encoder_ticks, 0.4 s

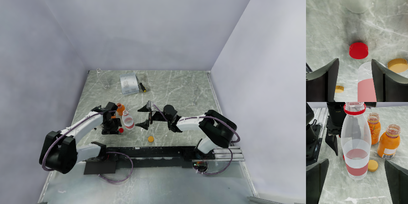R joints 51 92 31 60 -34 0, 190 76 164, 10 99 -1, 99 -10 -1, 88. L joints -19 70 36 -57 0 -110, 157 215 37, -1 -1 -100, 100 2 -1, 51. Camera -124 8 855, 52 -3 -85, -2 -100 2
2626,3096,2399,2734,1665,2053,88,1830,2850,2457,1401,2050,798,51

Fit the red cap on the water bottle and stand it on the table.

2645,3128,2434,2734,1675,2053,89,1830,2850,2457,1401,2050,798,51
